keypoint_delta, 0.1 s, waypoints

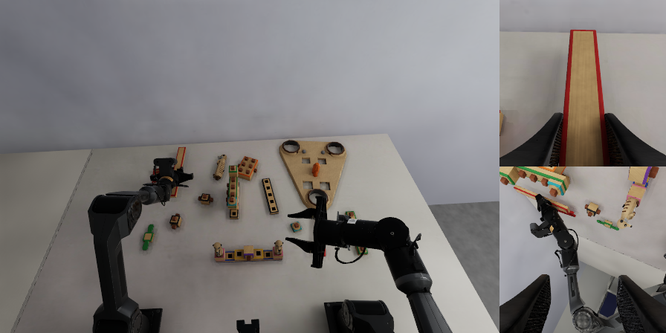R 94 618 282, -78 51 37, -13 44 -89, 50. L -322 840 645, 1 51 86, 100 -2 0, 31. Camera 887, -2 79 62, 100 3 0

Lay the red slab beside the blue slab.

R489480452489443509478459521 L528449500481503497544511494
